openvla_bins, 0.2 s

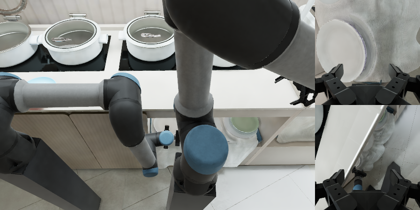R 460 -48 729, -18 32 93, 48 85 -20, 85. L 57 205 1309, 3 13 99, -7 99 -13, 85. Camera 1323, 0 -60 -80

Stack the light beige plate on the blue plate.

128 128 128 128 128 128 255 128 128 132 129 128 128 135
